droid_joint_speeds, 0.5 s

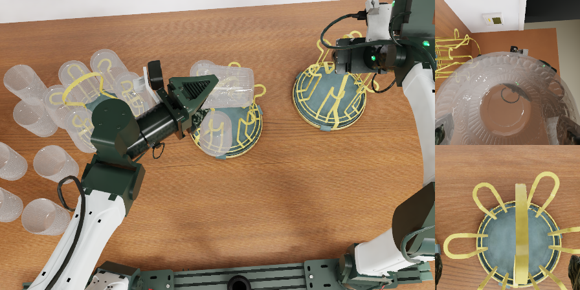R joints -8 98 90 -48 -9 -5, 440 -278 234, 57 8 -82, 4 -100 -7, 93. L joints -17 69 43 22 42 -83, 323 37 329, 53 -85 -4, -5 -8 100, 77. Camera 15 32 903, 34 0 -94, -6 -100 -2

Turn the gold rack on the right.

[-0.01, 0.09, 0.00, 0.08, 0.00, -0.04, 0.01, -0.01, 0.19, 0.09, 0.13, -0.04, -0.07, 0.62]
